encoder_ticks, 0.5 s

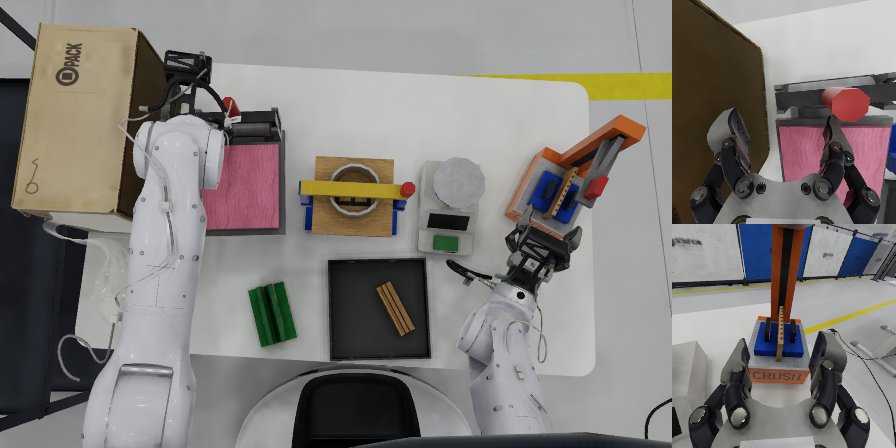R joints -73 -96 93 -68 -85 28 -30, 446 -347 112, 86 -51 -2, -51 -86 10, 79. L joints 28 -83 -77 -60 90 1 -67, 617 264 160, 50 14 -86, -7 -98 -20, 97. Camera 300 40 983, 17 0 -99, -3 -100 0
1221,957,3103,1275,1082,2371,1712,79,2361,1102,1173,1365,3071,2054,1283,97

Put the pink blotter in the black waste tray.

1221,958,3102,1275,1083,2373,1711,80,2359,1097,1176,1391,3075,2054,1303,98
